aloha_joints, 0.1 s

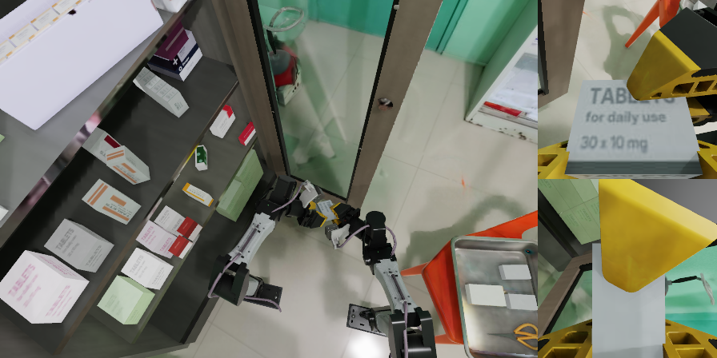R joints 19 76 37 13 -38 -87, 317 -12 178, 47 82 -33, 44 10 89, 25. L joints -13 84 60 -32 50 16, 306 30 181, 19 -82 -54, -76 -47 44, 59. Camera -14 -2 1273, 34 20 -92, 23 -97 -13
[-0.229, 1.458, 1.045, -0.556, 0.867, 0.281, 0.63, 0.333, 1.318, 0.648, 0.228, -0.663, -1.520, 0.27]

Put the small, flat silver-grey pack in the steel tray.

[-0.227, 1.453, 1.050, -0.556, 0.855, 0.269, 0.26, 0.336, 1.319, 0.650, 0.218, -0.668, -1.522, 0.00]
